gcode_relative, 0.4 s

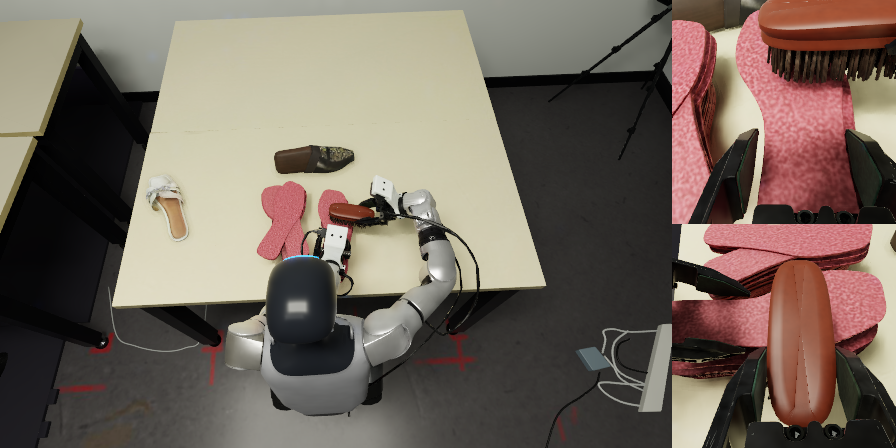R 349 -120 133, 17 85 -51, 98 -21 -3, 43. L 300 -50 91, 87 -12 -49, -20 -97 -12, 58. Camera -139 -43 1031, 46 -1 -89, -5 -100 -1

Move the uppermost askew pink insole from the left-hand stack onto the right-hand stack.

T1 G91 G1 X-4.2 Y11.0 Z-3.2 A0.3 B-0.2 C1.4 S0.0
T2 G91 G1 X-3.5 Y-8.0 Z-3.3 A0.2 B0.4 C-0.3 S45.3
